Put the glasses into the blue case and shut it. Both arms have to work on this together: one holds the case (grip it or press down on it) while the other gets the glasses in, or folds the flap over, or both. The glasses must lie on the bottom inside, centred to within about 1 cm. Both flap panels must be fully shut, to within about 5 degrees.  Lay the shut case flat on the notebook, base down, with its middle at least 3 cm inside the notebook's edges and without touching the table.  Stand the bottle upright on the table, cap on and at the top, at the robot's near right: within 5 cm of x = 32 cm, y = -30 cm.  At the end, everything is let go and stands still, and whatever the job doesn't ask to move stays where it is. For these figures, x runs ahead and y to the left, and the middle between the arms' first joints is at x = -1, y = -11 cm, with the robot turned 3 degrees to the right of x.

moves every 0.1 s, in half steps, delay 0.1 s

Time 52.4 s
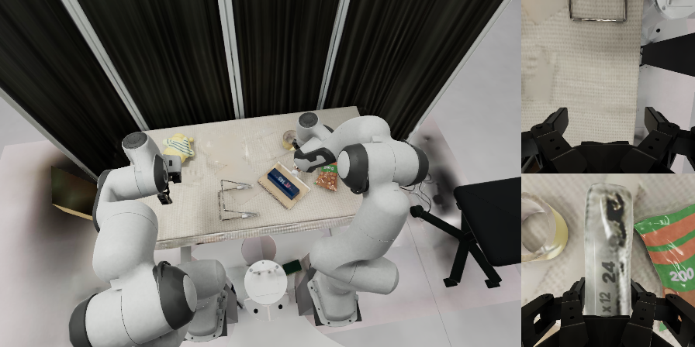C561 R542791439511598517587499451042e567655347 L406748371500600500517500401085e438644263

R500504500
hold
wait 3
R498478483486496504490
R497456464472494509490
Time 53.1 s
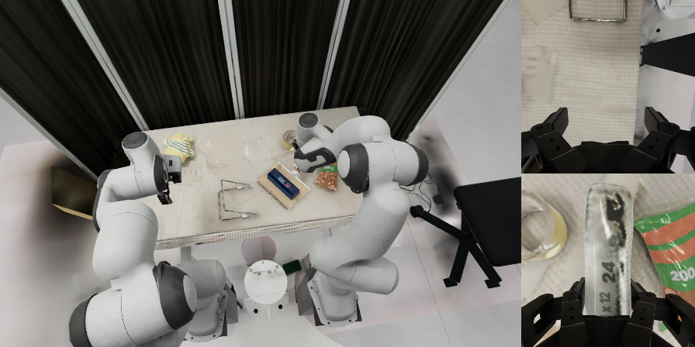C561 R542789437508599511588498453042e568654345 L406748371500600500517500401085e438644263

R498438455464492512490
R494440458465490510490
R491454454465492510490
R494454458465492510490
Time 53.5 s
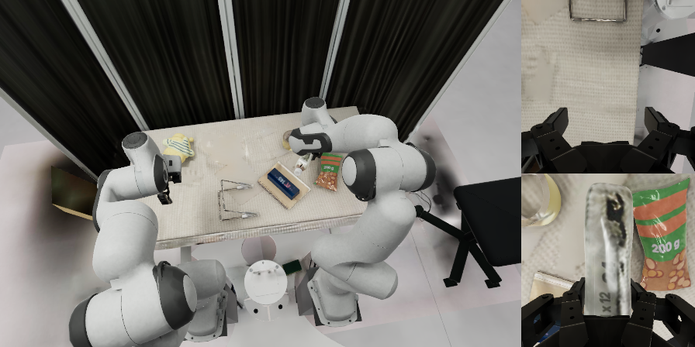C561 R542779429502599489591493459042e569651341 L406748371500600500517500401085e438644263

R498460455466490511490
R493468455466492511490
R492480452466492511490
R494484453465492510490
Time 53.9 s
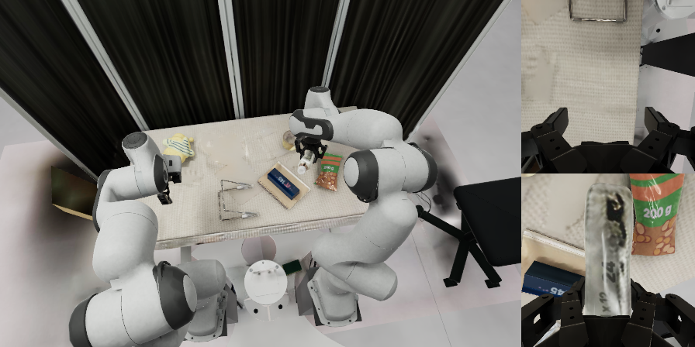C561 R541772417497592462594490468043e570653342 L406748371500600500517500401085e438644263

R494486453465492510490
R494488453466492511490
R492494452466492511490
R494496453466492511490
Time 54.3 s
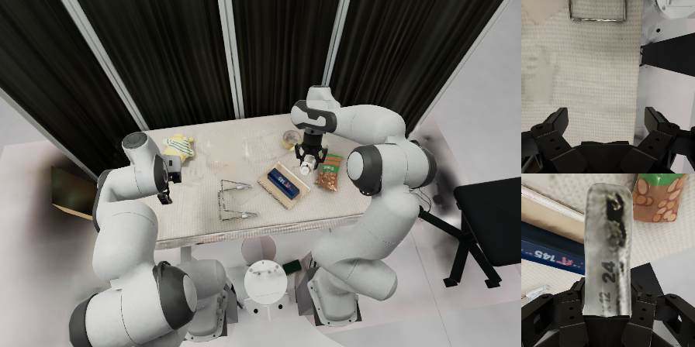C561 R540770408494581442596490476043e573656347 L406748371500600500517500401085e438644263

R494500453466490511490
R494502453466490511490
R493502450466492508490
R493502450466492508490
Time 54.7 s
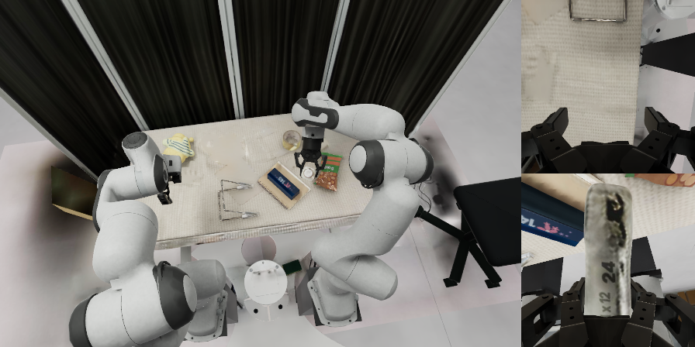C561 R539771397493564423598492485043e576663354 L406748371500600500517500401085e438644263

R495504451467492509490
R494504453466492511490
R494504453466492511490
R494504453466492508490
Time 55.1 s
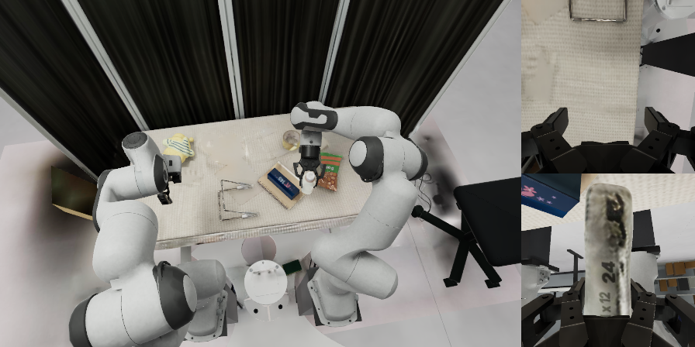C561 R539772386495542410600496493043e578671361 L406748371500600500517500401085e438644263

R496514454467492509490
R495522460472492509490
R498520476481496505490
R499518493493498501490
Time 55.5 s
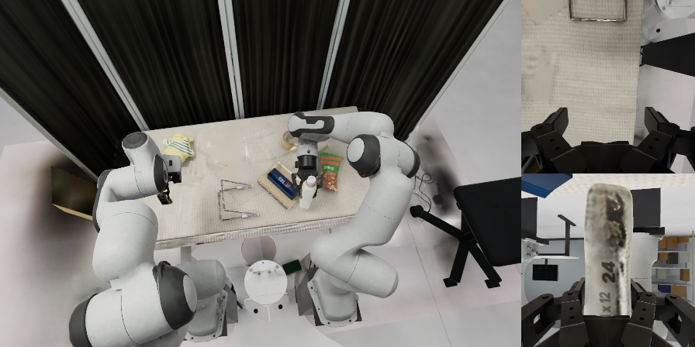C561 R538776377498523403600501498043e579679367 L406748371500600500517500401085e438644263

R501518503
R500522500
R499524497
R500518500
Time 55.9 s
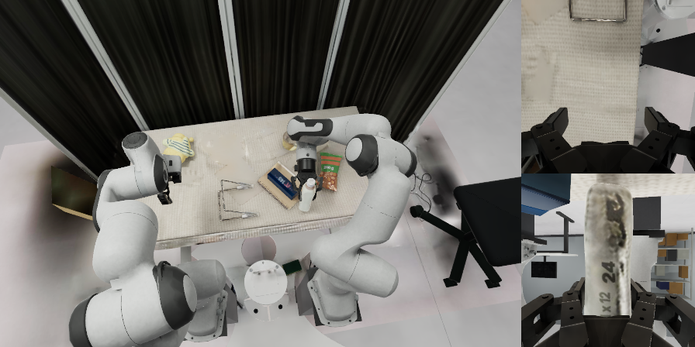C561 R538780377498523403600500498043e579682369 L406748371500600500517500401085e438644263

R499510502
R498508499
R498512499
R500514500
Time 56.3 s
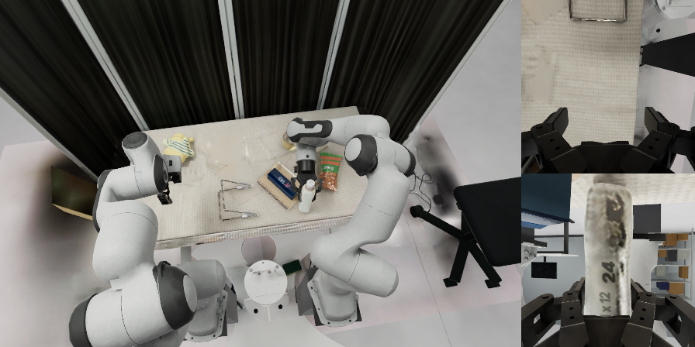C561 R538783377498523403600500498043e579684370 L406748371500600500517500401085e438644263

R500514500
R499506502
hold
hold
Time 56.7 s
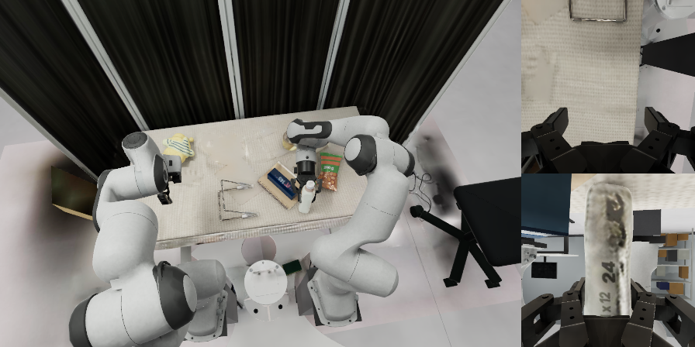C561 R538784378498523403600500498043e579685370 L406748371500600500517500401085e438644263

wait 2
R500502500499500502540
R500502500499500502540
R498502499499500502540
R498500499500500500535
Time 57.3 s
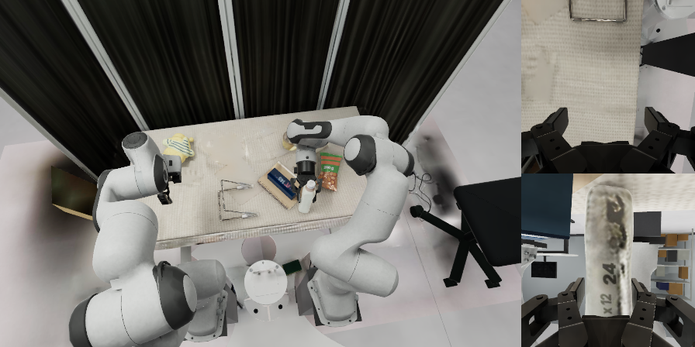C561 R538784377498522403600501498058e579685370 L406748371500600500517500401085e438644263

R500498500500500500527
R500498500500500500518
R501498498500500500510
hold
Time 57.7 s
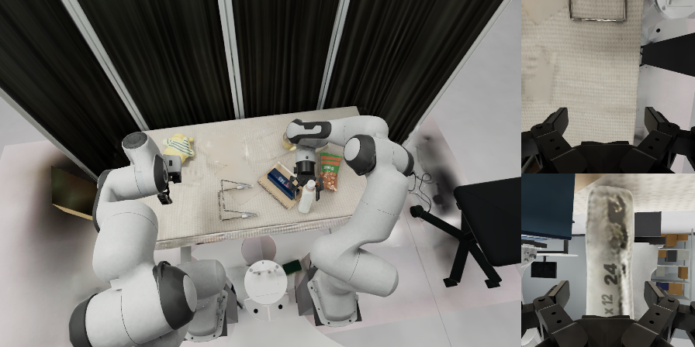C561 R538784378498523403600501498085e579685370 L406748371500600500517500401085e438644263

hold
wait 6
R500494525
R501490548
R502482565
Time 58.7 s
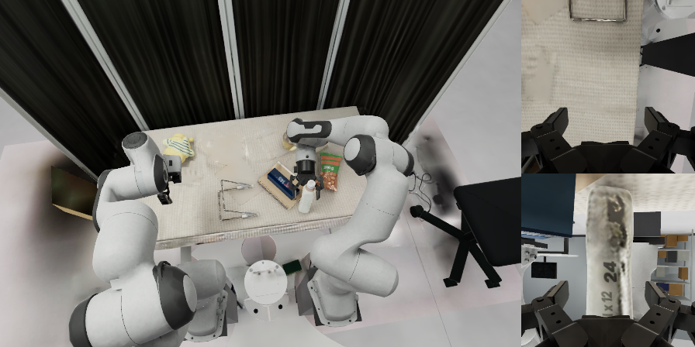C561 R538783382498524403600501498085e578686371 L406748371500600500517500401085e438644263

R502484563
R501472560
R502458563
R502440563
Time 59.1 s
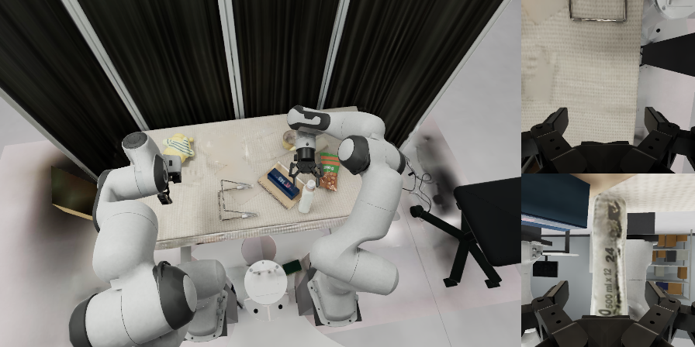C561 R538775396498523403600502498085e575691374 L406748371500600500517500401085e438644263

R502434558
R500462532
R499492511
R498510495
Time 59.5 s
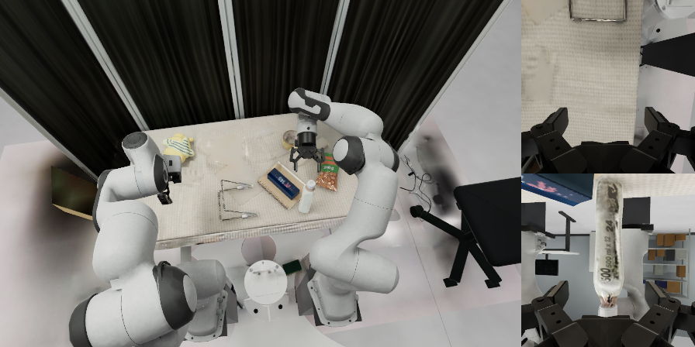C561 R539768402498523403600501499085e573693375 L406748371500600500517500401085e438644263

R500506500
hold
hold
hold
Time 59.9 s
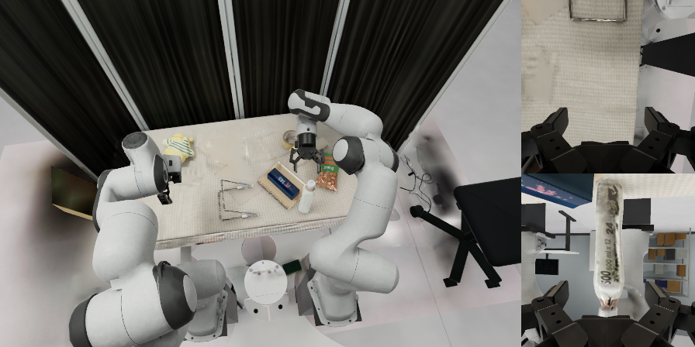C561 R539768402498523403600501498085e573693376 L406748371500600500517500401085e438644263

hold
hold
hold
hold
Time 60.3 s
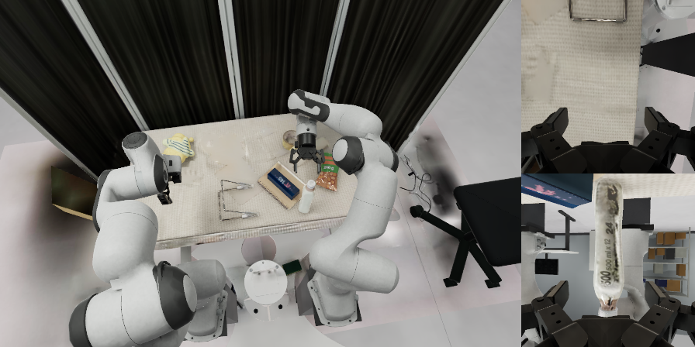C561 R539768402498523403600501498085e573693376 L406748371500600500517500401085e438644263

hold
hold
hold
hold
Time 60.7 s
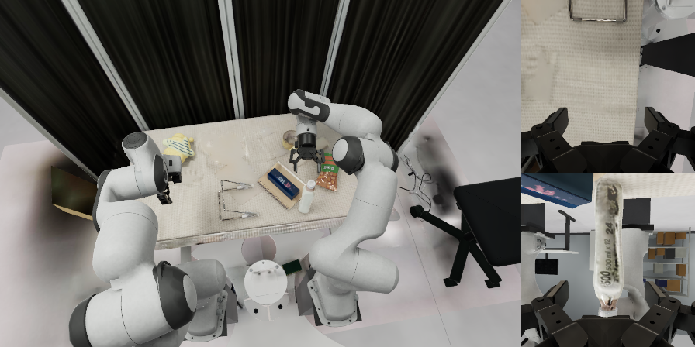C561 R539768402498523403600501498085e573693376 L406748371500600500517500401085e438644263

hold
hold
hold
hold
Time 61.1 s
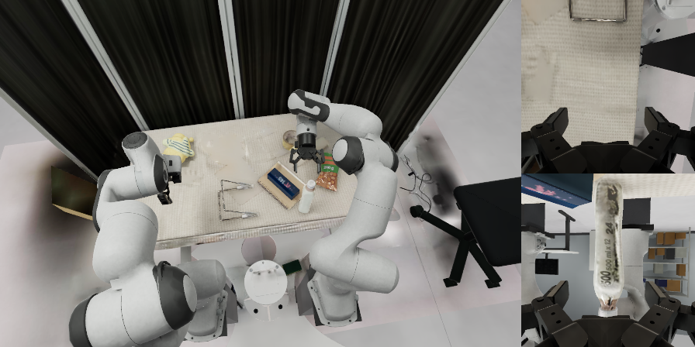C561 R539768402498523403600501498085e573693376 L406748371500600500517500401085e438644263

hold
hold
hold
hold
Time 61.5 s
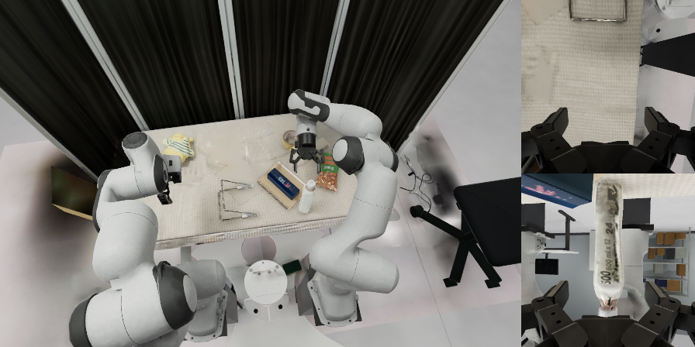C561 R539768402498523403600501498085e573693376 L406748371500600500517500401085e438644263

done
